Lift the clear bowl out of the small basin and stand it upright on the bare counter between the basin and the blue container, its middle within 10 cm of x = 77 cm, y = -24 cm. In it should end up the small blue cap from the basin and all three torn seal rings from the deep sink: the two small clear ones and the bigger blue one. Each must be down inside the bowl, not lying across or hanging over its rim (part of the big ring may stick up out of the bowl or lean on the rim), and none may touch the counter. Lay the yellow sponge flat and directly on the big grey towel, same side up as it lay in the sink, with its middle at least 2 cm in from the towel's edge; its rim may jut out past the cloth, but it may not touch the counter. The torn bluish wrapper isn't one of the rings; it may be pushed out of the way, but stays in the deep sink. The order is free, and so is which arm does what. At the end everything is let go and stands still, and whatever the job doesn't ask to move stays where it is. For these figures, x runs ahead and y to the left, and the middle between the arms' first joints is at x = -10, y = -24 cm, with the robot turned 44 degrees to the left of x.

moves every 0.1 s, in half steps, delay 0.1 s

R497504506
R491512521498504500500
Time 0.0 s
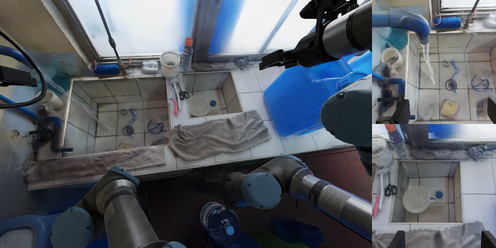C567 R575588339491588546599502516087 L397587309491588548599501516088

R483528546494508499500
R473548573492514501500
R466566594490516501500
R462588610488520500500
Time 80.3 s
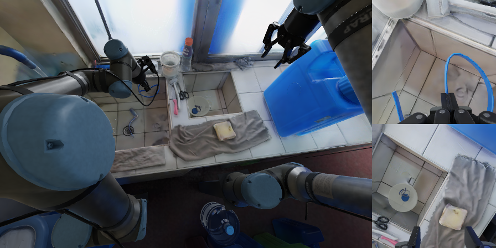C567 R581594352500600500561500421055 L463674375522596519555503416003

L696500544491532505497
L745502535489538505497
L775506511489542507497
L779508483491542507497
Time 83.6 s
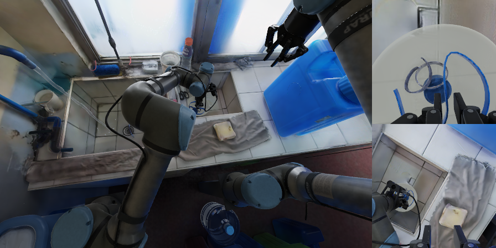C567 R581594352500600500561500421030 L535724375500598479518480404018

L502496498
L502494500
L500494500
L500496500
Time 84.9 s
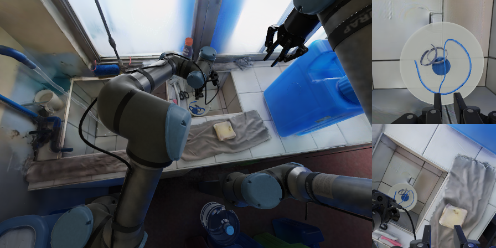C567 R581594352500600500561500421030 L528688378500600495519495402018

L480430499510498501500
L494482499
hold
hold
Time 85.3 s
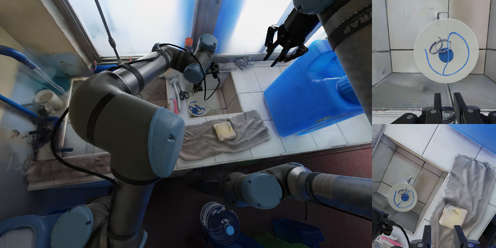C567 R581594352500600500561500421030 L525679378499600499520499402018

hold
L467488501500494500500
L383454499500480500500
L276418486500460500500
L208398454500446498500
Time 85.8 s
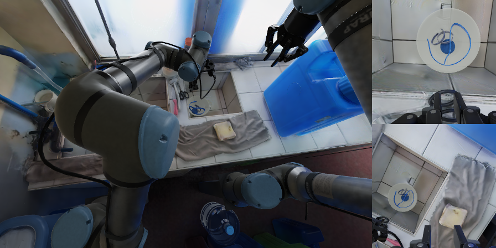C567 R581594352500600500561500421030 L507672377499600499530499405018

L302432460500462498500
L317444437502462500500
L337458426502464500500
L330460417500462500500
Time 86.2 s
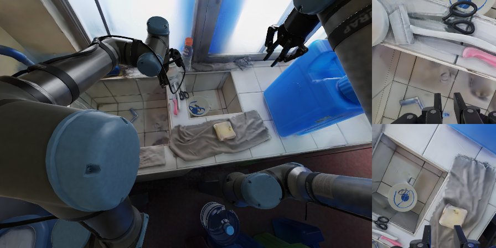C567 R581594352500600500561500421030 L468660366500600500555500417018

L425482459500484500500
L483496490
hold
hold
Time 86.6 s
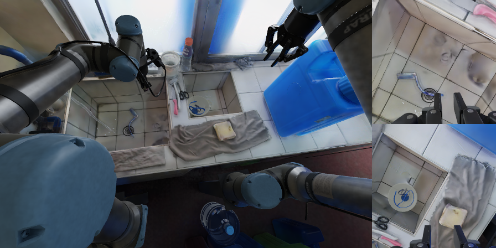C567 R581594352500600500561500421030 L458657361500600500561500421018

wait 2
R499504504500502500500
R496514512500508500500
R490528527500514502500
R482544540499522504500
R477558551497528506500
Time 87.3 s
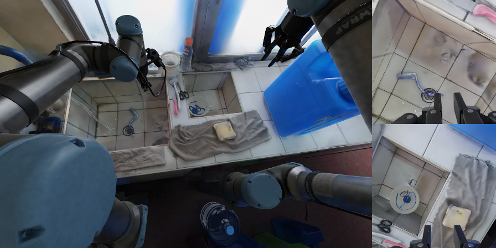C567 R580598356499600500555501417030 L458657361500600500561500421018

R473574559497536506500
R472586567497542508500
R470600570497548508500
R467612572495552509500
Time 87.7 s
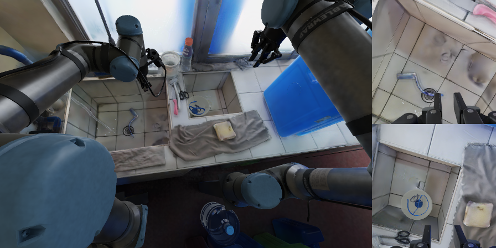C567 R574613367494600499533501406030 L458658361500600500561500421018

R468624570493556509500
R468632566492558511500
R469638560490560511500
R470644554488562510500
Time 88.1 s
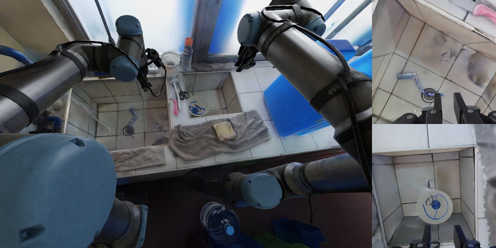C567 R568636380487599498497498400030 L458658361500600500561500421018

R471648546488564510500
R474652539486564510500
R478650527486564510500
R481646520484562510500
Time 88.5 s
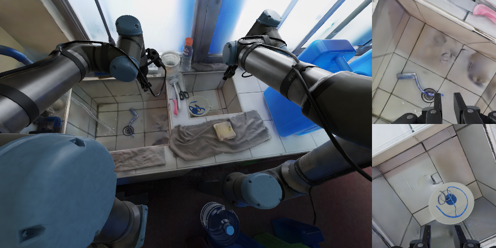C567 R563663388480598497458489410030 L458658361500600500561500421018

R483642508484562510500
R484636502484560512500
R487628492484556510500
R490618486484552510500
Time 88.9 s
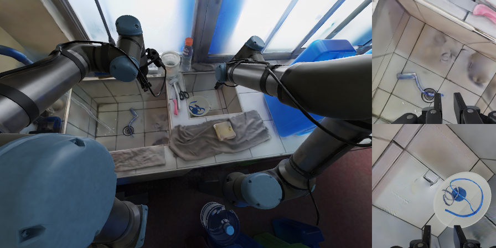C567 R560688388472596497429477433030 L458658361500600500561500421018

R492606483485548508500
R493594481485544508500
R495580479487538506500
R497568479489532507500
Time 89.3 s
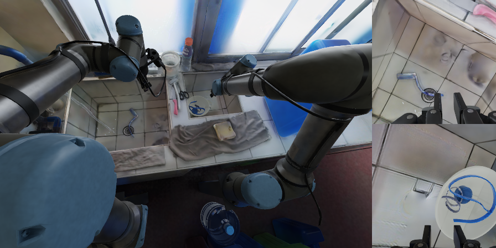C567 R559705385466594497415468458030 L458658361500600500561500421018

R499554482491526505500
R498540486493520505500
R499524490495512503500
R501512494
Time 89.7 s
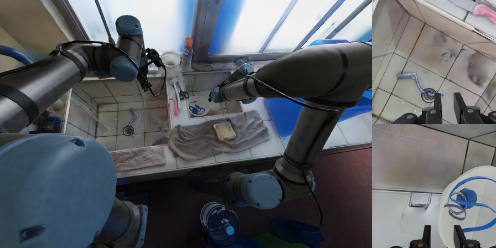C567 R558713383463593498411464471030 L458657361500600500561500421018

R500504498
hold
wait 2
R494520499
R480556495
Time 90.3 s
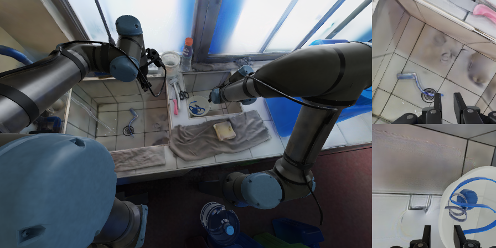C567 R558714383463593498411464472030 L458657361500600500561500421018

R475570492
R483546493
R496514497
hold
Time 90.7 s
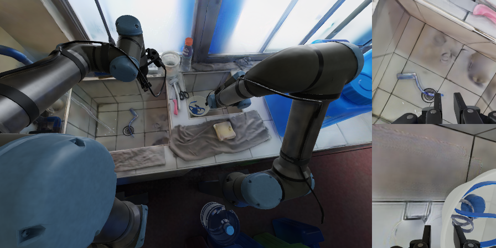C567 R555723382463593498411464472030 L458657361500600500561500421018

hold
hold
R500500500500500498470
R500500500500500500470
R498500500500500500471
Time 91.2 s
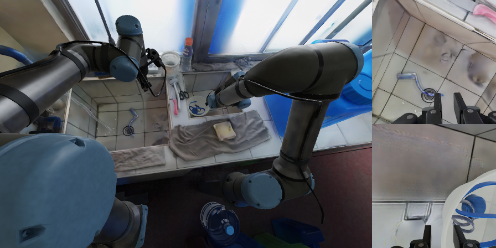C567 R555723381464593498411464472014 L458657361500600500561500421018

R498498502500500500486
hold
hold
hold
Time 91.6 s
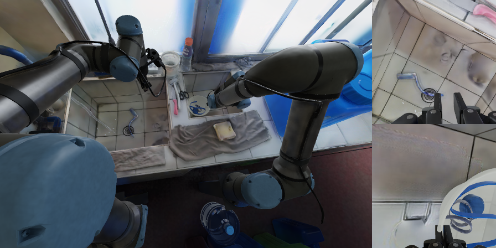C567 R555723381464593498411464472004 L458657361500600500561500421018

hold
R504494503500502500496
R515476508500512500496
R530450516500524498496
R547424525500538498496
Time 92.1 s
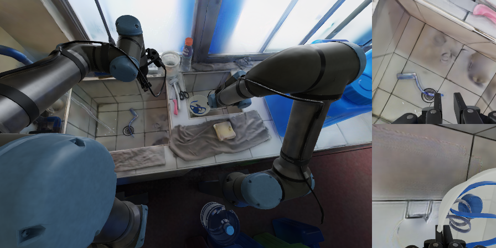C567 R557719383464593500409465478004 L458657361500600500561500421018

R561404527501550496497
R573388527500560498497
R582376522500566500497
R589370517502568502497
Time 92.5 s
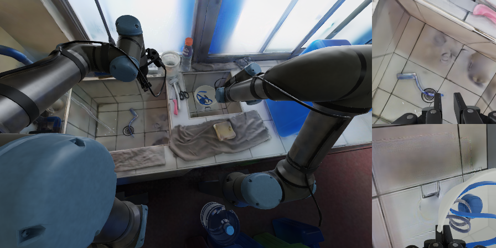C567 R569700388468594512406466510004 L458657361500600500561500421018

R594366507504570503497
R593368497503572505497
R592374491505570507497
R585386484505564507497
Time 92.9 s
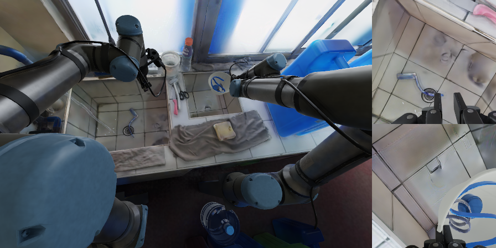C567 R586676388474593528421463549004 L458657361500600500561500421018

R576400481505556507497
R562416479505548507497
R547436482505538507497
R530462488503522505497
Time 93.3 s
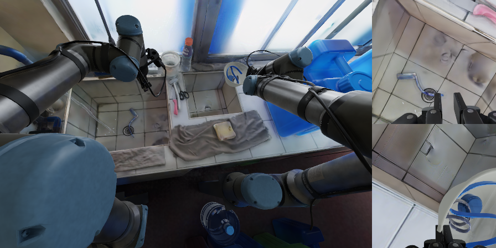C567 R598660385481590538442458570004 L458657361500600500561500421018

R513484494500510502497
R502496498
hold
hold
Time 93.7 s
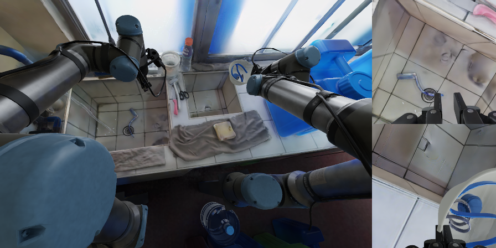C567 R600658384482590539445458573004 L458657361500600500561500421018

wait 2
R507506505500506500497
R530524516496522499497
R560546531492544499497
R583564538490560497497
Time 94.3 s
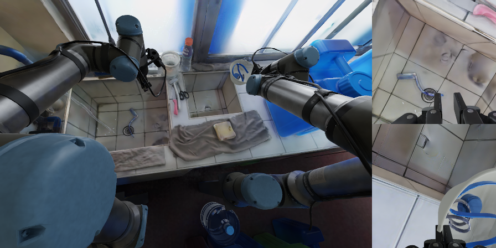C567 R605662387487591539454460579004 L458657361500600500561500421018

R589570539492566497497
R580564532494560497497
R556544520496542497497
R527522508498518498497
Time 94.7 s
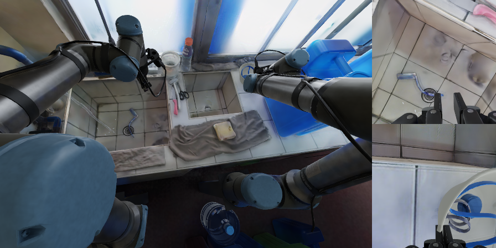C567 R619673393503593537486464592004 L458657361500600500561500421018

R508506501
hold
hold
hold
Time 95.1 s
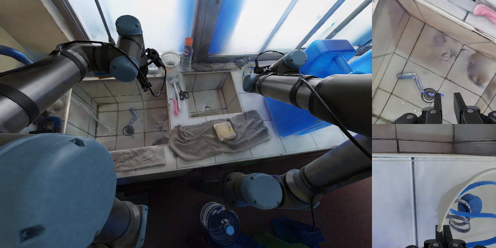C567 R620673393504593537487464592004 L458657361500600500561500421018

R500502500500500502526
R500502500500500500526
R500502500500500500526
R500502500500500500514
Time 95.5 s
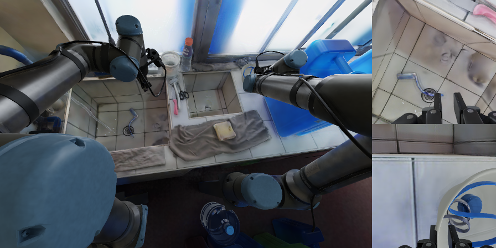C567 R620673393504593537487464592028 L458657361500600500561500421018

hold
hold
hold
hold
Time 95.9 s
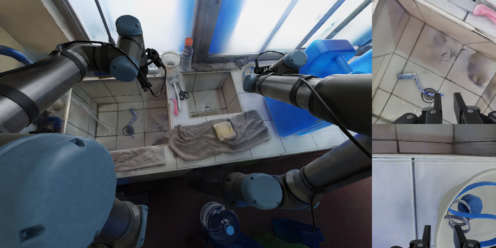C567 R620674393504593537487464592030 L458657361500600500561500421018

R500476498
R499422490
R499372478
R497378475
R498432486
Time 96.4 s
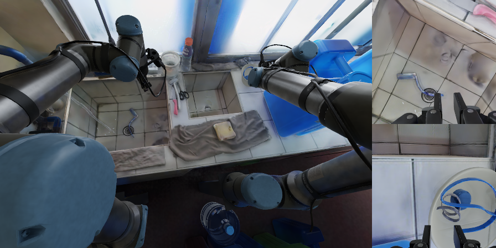C567 R619657390504593536487464593030 L458657361500600500561500421018

R501480496
hold
hold
hold
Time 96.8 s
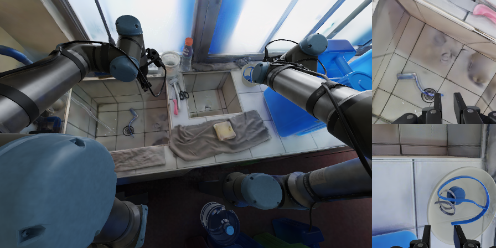C567 R619654389504593536487464593030 L458657361500600500561500421018

hold
hold
hold
hold
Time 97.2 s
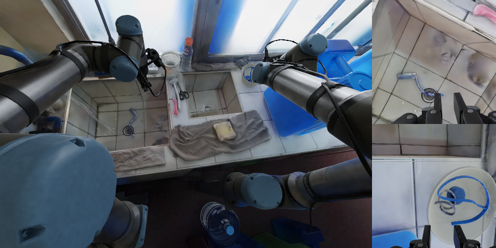C567 R620654389504593536487464593030 L458657361500600500561500421018

hold
hold
hold
hold
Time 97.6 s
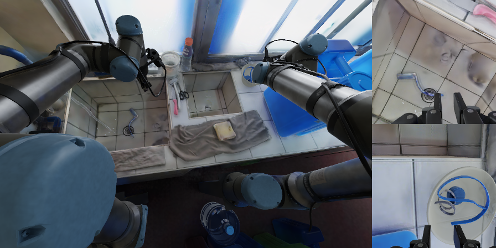C567 R620654389503593536487464593030 L458657361500600500561500421018

hold
hold
hold
hold
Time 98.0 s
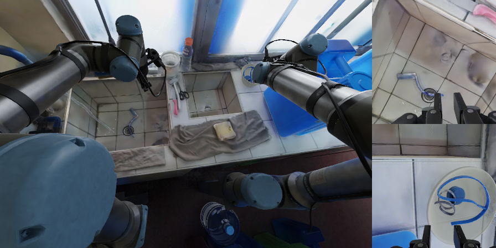C567 R620654389503593536487464593030 L458657361500600500561500421018

done
